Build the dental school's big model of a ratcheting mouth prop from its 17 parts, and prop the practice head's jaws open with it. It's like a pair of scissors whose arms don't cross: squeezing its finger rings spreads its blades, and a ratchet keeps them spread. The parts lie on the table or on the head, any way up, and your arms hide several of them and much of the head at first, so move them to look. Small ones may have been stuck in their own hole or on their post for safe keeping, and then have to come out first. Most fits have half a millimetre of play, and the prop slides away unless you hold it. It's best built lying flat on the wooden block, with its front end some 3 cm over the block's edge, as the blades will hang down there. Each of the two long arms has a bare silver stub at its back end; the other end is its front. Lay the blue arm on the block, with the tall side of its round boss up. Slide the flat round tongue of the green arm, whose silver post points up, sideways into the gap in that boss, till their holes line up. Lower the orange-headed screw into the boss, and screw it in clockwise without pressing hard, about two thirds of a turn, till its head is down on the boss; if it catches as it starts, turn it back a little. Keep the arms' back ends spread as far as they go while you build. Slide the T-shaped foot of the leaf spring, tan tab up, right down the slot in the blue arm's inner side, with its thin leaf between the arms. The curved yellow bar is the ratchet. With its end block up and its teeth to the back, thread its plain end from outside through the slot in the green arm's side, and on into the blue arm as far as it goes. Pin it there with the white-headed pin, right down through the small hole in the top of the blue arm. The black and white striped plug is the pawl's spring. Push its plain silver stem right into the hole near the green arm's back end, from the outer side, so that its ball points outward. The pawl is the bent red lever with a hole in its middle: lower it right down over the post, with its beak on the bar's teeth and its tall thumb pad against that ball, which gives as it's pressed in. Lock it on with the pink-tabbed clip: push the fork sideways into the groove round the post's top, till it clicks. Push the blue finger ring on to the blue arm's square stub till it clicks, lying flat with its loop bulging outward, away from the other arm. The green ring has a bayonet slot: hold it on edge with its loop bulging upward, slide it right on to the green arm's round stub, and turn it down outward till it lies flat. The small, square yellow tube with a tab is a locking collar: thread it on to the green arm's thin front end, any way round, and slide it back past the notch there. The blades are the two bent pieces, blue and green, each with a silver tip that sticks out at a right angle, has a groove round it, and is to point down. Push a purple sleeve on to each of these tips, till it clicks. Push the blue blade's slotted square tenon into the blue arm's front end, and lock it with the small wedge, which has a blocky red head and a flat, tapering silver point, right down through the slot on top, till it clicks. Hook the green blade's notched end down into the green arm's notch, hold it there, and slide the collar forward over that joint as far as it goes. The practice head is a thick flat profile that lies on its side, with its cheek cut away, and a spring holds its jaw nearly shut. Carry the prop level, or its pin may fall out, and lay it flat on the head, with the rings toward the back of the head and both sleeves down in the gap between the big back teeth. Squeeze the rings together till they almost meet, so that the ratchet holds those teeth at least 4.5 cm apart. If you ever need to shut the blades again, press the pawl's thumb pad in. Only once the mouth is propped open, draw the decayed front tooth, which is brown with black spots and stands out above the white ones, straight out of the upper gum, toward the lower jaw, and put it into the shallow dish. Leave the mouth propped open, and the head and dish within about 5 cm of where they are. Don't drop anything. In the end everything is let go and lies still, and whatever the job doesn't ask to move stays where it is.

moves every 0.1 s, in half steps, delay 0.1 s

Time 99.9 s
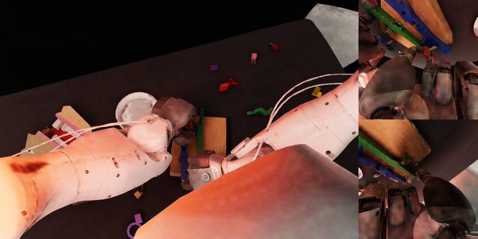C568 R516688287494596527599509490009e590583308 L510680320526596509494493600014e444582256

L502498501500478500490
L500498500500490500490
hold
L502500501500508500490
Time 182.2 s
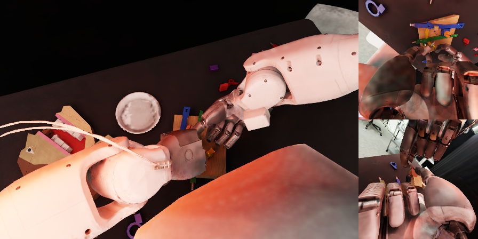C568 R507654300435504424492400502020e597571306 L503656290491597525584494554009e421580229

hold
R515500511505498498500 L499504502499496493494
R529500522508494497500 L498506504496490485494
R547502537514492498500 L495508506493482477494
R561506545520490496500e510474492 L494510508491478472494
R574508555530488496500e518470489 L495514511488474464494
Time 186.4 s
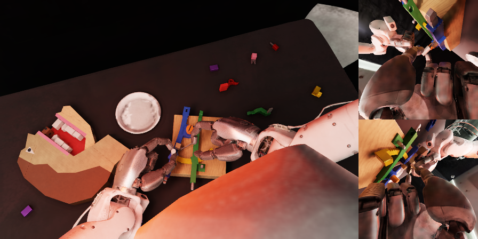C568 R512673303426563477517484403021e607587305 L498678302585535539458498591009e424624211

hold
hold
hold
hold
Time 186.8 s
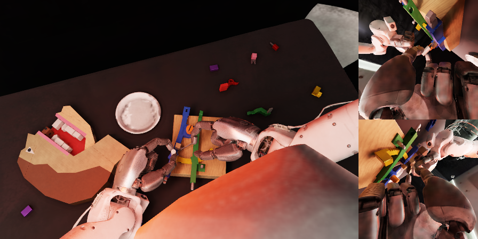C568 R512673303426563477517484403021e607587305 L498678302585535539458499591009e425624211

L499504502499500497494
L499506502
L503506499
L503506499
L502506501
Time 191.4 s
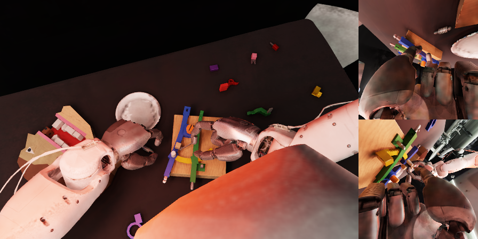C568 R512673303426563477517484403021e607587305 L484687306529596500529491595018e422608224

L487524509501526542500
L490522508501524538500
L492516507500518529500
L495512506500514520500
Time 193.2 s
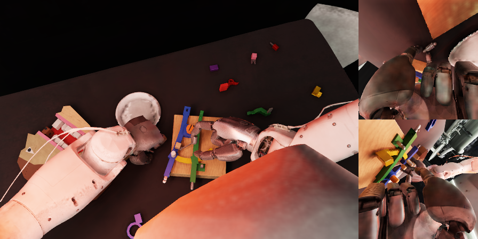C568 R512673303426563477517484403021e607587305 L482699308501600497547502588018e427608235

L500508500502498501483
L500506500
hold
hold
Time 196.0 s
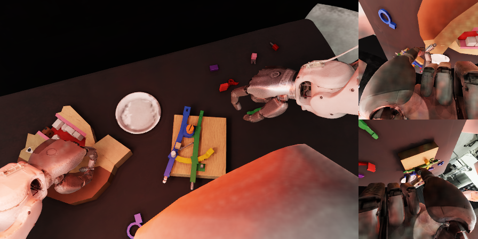C568 R546669328473594481557500418021e617564297 L445671288525597501495500600002e413595192

R535492529513486486500 L457476478499482493500
R519496515505492494500 L479486488499492497500
R505498504 L493496497
hold
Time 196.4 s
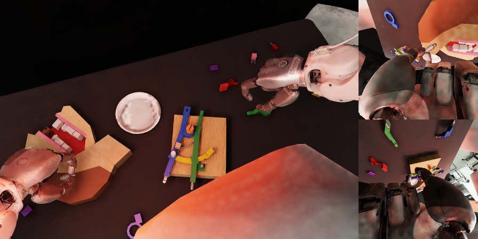C568 R551668332480597484562500421021e617561296 L439668285527596502487501599002e413593186

hold
hold
R484494491492498503500 L510498502502508505500
R471488482482494505500 L523496504502516510500
R455484473472492509500 L537492506502526514500
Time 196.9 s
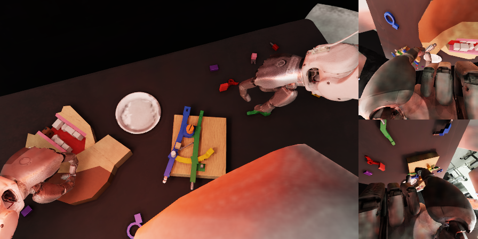C568 R546666329477594474564495423021e615563298 L442668285522597501496500600002e413593188

R441478465464492512500 L545490507505534518500
R431474458456490515500 L554488507505542522500
R426472455451488515500 L560486508506546525500
R423474452451488515500 L562486508506546525500
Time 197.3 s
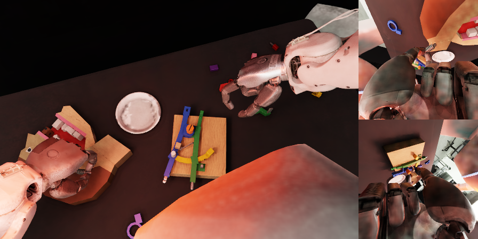C568 R531659320471577443571478433021e609569302 L454665287505600501528498596002e413593194

R423472452451488517500e470556524 L560488508506546525500
R423472452451488517500e484578517 L562488508506546525500
R424474455451490515500 L563486507506546525500
R429476457454490514500 L563486507506546525500
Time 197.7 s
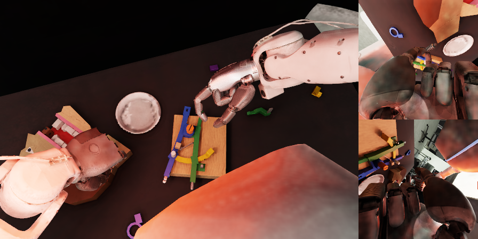C568 R516653312469551420579466448021e604581305 L465663288489599506556501583002e413592204

R437478460458490514500e491608496 L562488508505546527500
R452484470469492510500 L564488509505548527500e515460579
R464490477477496507500 L565486507504548524500e522446582
R480494486487498505500 L562484508506548525500
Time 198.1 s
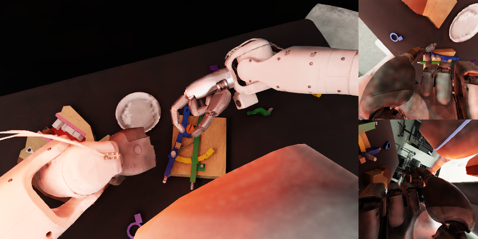C568 R505649305471527408584462462021e602597305 L479660290474595516580512559002e416587219

R495500496e506530492 L562486508505548527500
Re510524492 L563488507505546527500
L562488508506546525500e557432578
L557488506505542522500e562424572
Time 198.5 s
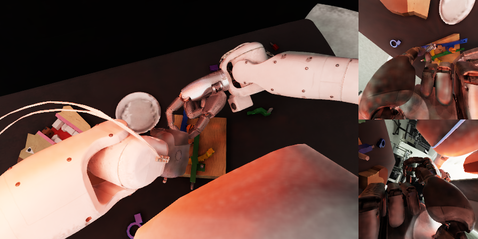C568 R505649305471525408585462463021e602602304 L492657292465588531592526529002e424578235

L549488509508538521500
Re509522491 L538494504503530517500
Re509528489 L530494502501522512500e550452531
R503504499 L516496503502512505500e532460517
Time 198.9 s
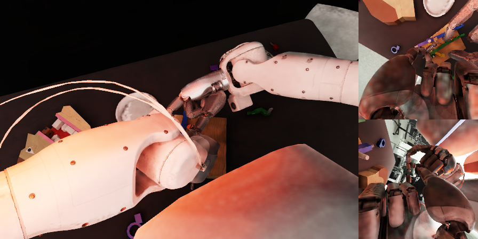C568 R505649305471525408585462463021e602604303 L501655293462583542592537509002e434568244

L504498502
hold
hold
hold
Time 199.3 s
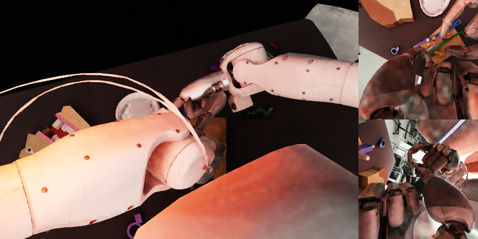C568 R505649305471525408585462463021e603605303 L501655293462582543592538508002e437565246

hold
hold
hold
hold
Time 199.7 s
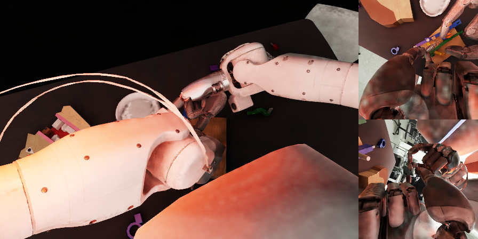C568 R505649305471525408585462463021e603605302 L501655293462582543592538508002e437565246

R498502495
R496504489
R496504489
R496502489
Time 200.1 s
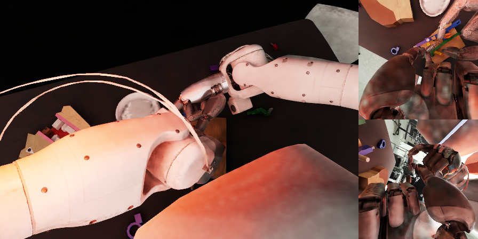C568 R504650303471525408585462463021e603607302 L501655293462582543592538508002e437565246

R497502492e507522490
R497504492e508526488
R499506493
R499502493
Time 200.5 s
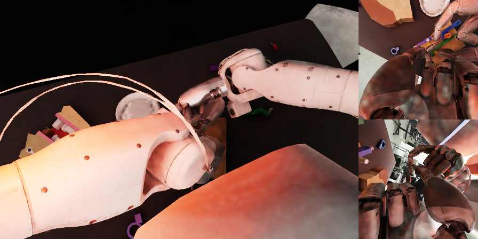C568 R504651301471525408585462463021e604609301 L501655293462582543592538508002e437565246

R498500495
R497502497
R498502495e504520491
R497502492e505522489
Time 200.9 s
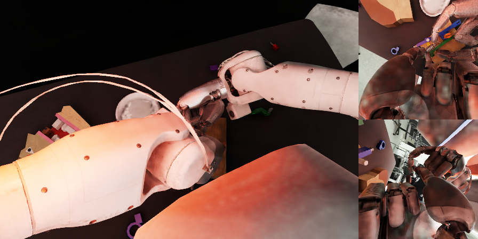C568 R503651300471525408585462463021e605610300 L501655293462582543592538508002e437565246

R497502492
R498502495
R498502495
R497502492
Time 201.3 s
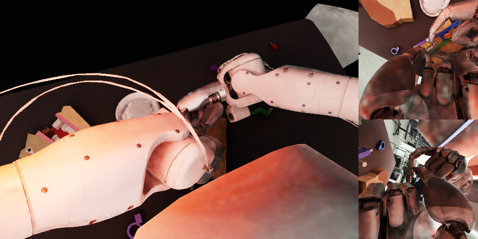C568 R503651299471525408585462463021e605612299 L501655293462582543592538508002e437565246

R497502492e504516491
Re502518490
R501500498498500499478
R500500500500500500478
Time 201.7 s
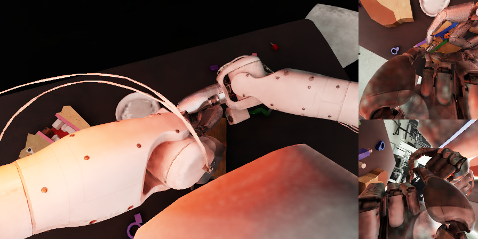C568 R503652298471525408584462463009e606614298 L502655293463582543592537508002e437565246

R500500500500500500494
R500500500500500500494
R500500500500500500494
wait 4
L498500499500498500518
L498500499500498500518
L498500499499500502512
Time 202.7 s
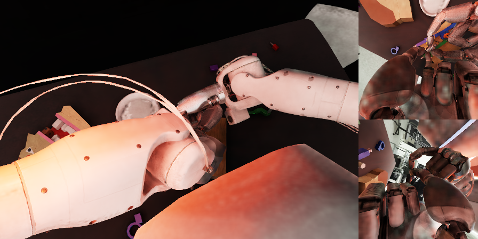C568 R503652298471525408584462463009e606614298 L501655293462582543592538509015e437565246

hold
hold
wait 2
L506490496
L509480491
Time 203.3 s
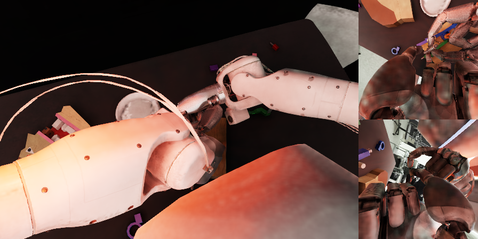C568 R503652298471525408584462463009e606614298 L502654292462582543592538508016e438562246

L507480490e518458495
L509480491e525448494
L509476489
L510476487
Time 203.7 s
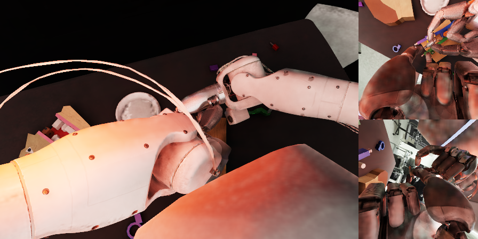C568 R503652298471525408584462463009e606614298 L504649290462582543592538508016e441556245

L505486494e523460493
Le521466497
hold
hold
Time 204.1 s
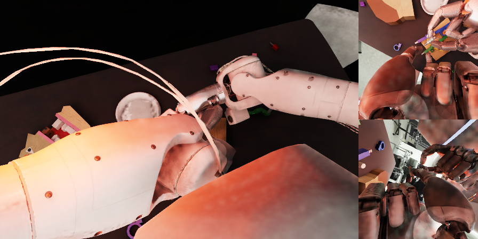C568 R503652298471525408584462463009e607614297 L504648289462582543592538508016e443553244

hold
R515504511508502497494 L501506503498492495500
R529510522518504495494 L503512508496484489500
R549516538531508490494 L505520513494474484500e506504507
R561518545539510487494 L507526514491468481500e504510511
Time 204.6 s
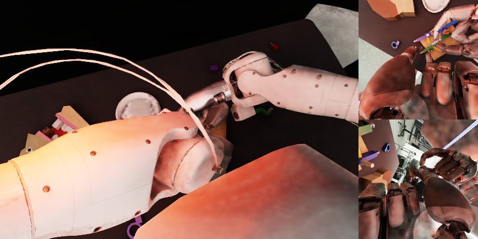C568 R509654302470539413582463455009e612610297 L505651291464586536593531518016e442555245

R574522555544510485494 L507530519490464478483
R581524559549512485494 L508536521490458474483
R583524560549512485494 L508538521488454473500
R583526560549512483494 L509536519488454473500
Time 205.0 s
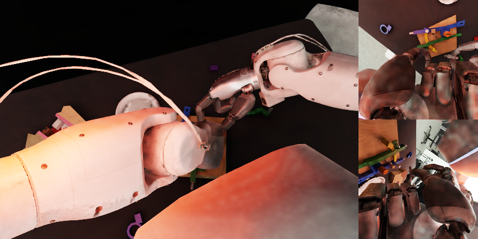C568 R525659313470569435574474438009e624602292 L507658295473594519588517544000e439563247

R583526560549512483494 L509536519488456473500
R583524560549512483494 L508536521488456473500
R575522554546512486494 L510536522488456473500
R568520548541510488494 L509536519488456473500
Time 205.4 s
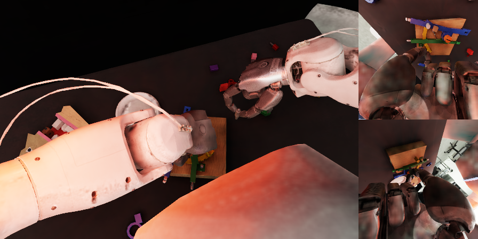C568 R542665326475591467566491425009e634596286 L509666300489599504571505570000e435575247

R553516537531508490494 L509536519488456473500
R539512526523506493494 L508536521488456473500
R518506513512504497494 L509536519488458473500
R505502502 L509536519489458475500
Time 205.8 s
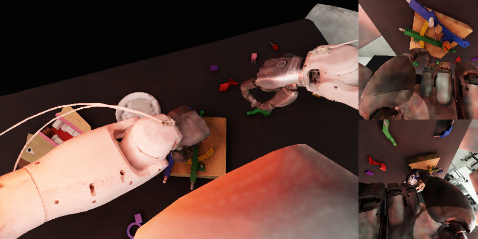C568 R550668331480597485562501422009e638593282 L511673304511599495545500590000e432586246

L508530517490464478500
L508524512493472481500
L508532510494482489500
L512540508496488494500
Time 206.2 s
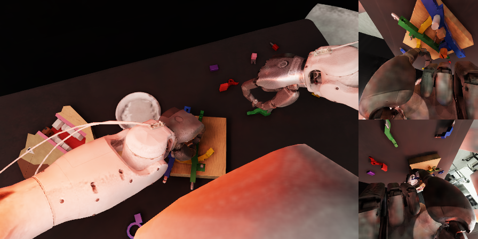C568 R550668331480597485562501421009e639593281 L513681307525597493523501597000e433595246

L510536502499494497500
L503530497
L500520496
L497512497
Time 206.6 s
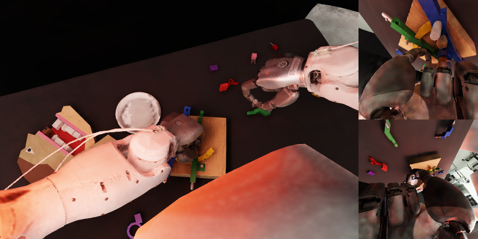C568 R550668331480597485562501421009e639593281 L514686307526596493522501598000e434599246

L496506498
hold
hold
hold
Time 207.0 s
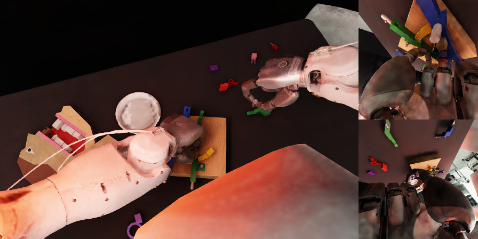C568 R550668331480597485562501421009e638591282 L514687307526596494522501598000e434599246

Re492474514
Re484448526
R499492508e478440529
R496490509e473438530
R493484515e469436530
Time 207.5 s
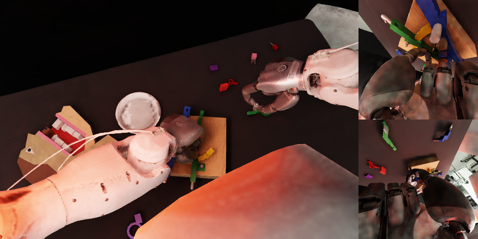C568 R552671329483597483563497423009e634582287 L514687307526596494522501598000e434599246

R490478517504504506494e463432529
R490476522504504506494e455428530
R493474525506504505494e461436524
R504484520
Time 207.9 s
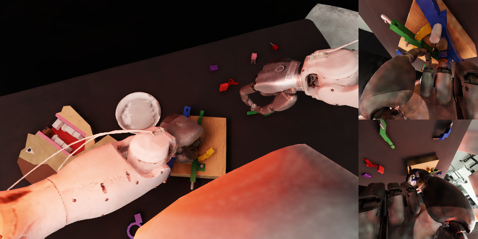C568 R550669330480597483563499422009e630576290 L514687307526596494522501598000e434599246

R506488516
R505492509e476462513
R505498504e479468512
R507500503
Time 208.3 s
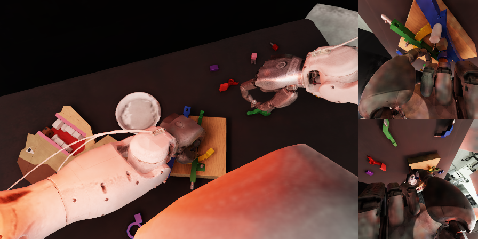C568 R550668331480597485562501422009e628572291 L514687307526596494522501598000e434599246

R507500503
R504500502
hold
hold
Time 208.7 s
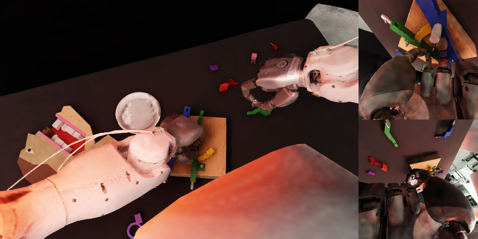C568 R550668331480597485562501422009e628571292 L514687307526596494522501598000e434599246

hold
hold
hold
R487498494492506503494 L498484499
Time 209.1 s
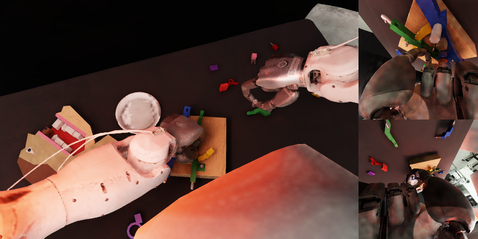C568 R550668331480597485562501422009e627571292 L514687307526596494522501598000e434598246

R473496488483514503494 L497466501
R456496480474522504494 L485458500
R444494474469528506494 L474458495500498500500
R434492470464534506494 L450464488500494500500
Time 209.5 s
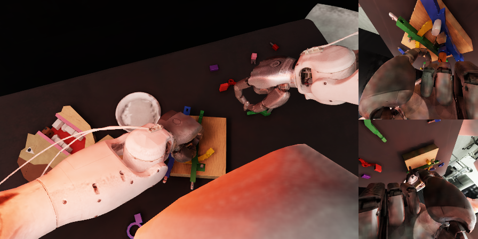C568 R541666328472592472548488413009e624571295 L511679306526596493521501598000e430595242

R429492468460536506494 L429472481500490500500
R427492467460536506494 L406480475500486500500
R427494467460536506494 L392482471500486500500
R428494465459536508494 L385484468500484500500
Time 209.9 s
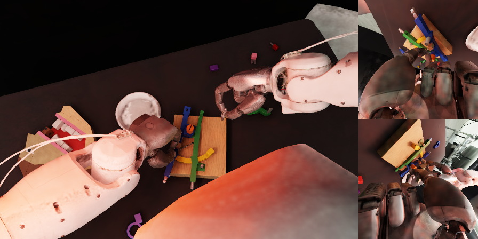C568 R523663320455577454521459411009e617574299 L489673300527596496511501599000e420589226

R428492465459538508494 L383486467500484500500
R427492467459538508494 L383488467500484500500
R425492466459536508494 L383488467500484500500
R425492466460536506494 L384488465500484500500
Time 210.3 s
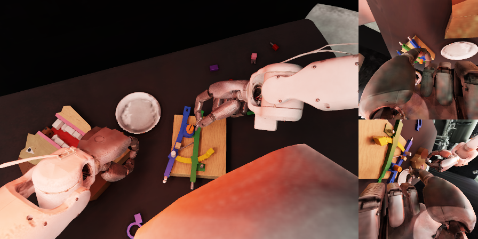C568 R509661315439560449502437423009e611578303 L468671294527596499501501600000e414587209

R425492466460538506494 L384488465500484500500
R428492465459538508494 L398490469500484500500
R428492465459536508494 L410492475500486500500
R427492467459536508494 L432494480500490500500
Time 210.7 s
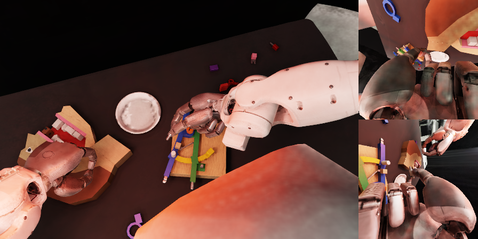C568 R493659308422541453487416448009e603585305 L446669287527596502490501600000e412587193

R425492466460538506494 L448494483500494500500
R431494469464534506494e455538506 L488490497501494498524
R436494471468530507494 L522486510503492497524
R453494479473524505494 L546476519506490496517
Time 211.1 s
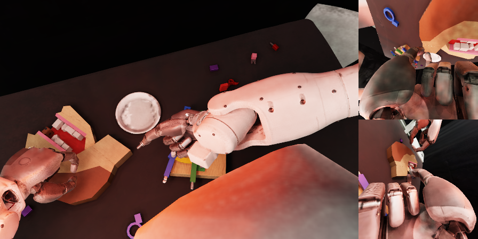C568 R478657302409525467482404477009e595594307 L442667286528596505485500599020e413588189

R466496482480518504494 L560470523507486494500
R482498492490510502494 L573464529508484493500
R495502498 L583462531510482492500
L575464528510484492500
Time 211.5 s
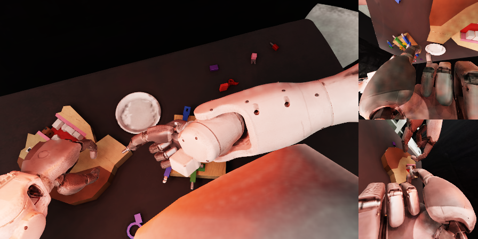C568 R474657300406521472482403487009e592599306 L459659293532593516471494595022e412587192

L565468525508486493500
L551476519507488494500
Re497488503 L540482514504492495500e499508522
Re497488503 L521492507
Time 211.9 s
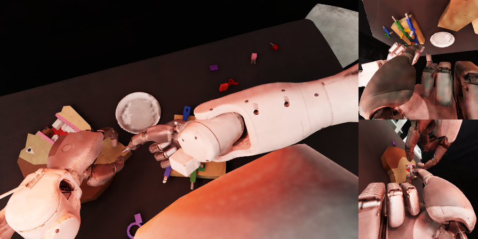C568 R474657300406521472482402488009e592598306 L469654297534591523463491593022e412587197

L506500501
hold
hold
hold
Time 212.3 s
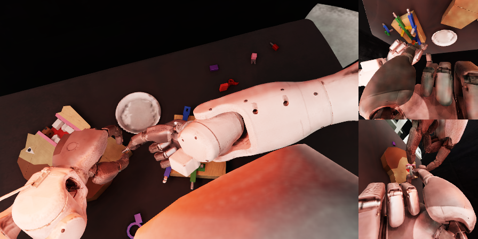C568 R474657300406521472482402487009e591598307 L470654297535591523463491593022e412588198

hold
hold
hold
L503504503
L506508505
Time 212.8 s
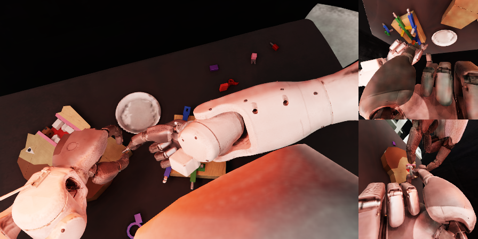C568 R474657300406521472482402487009e591597307 L470654297534591522463491593022e412588198

L508508506
L508506506
L506506505
L505506502
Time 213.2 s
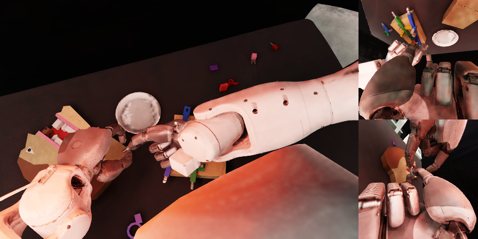C568 R474657300406521472482402487009e591597307 L472656298535591522463491593022e412588201

L505506502
L505504504
L505504504
L505504502
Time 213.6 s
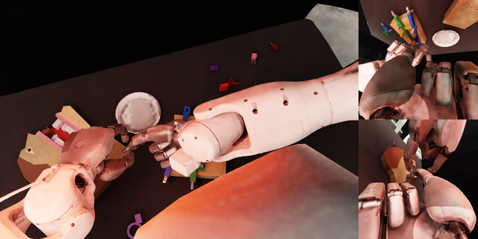C568 R474657300406521472482402487009e591597307 L472657299535591522463491593022e413588203

L505504502
L505504502
L505504502
L505506502
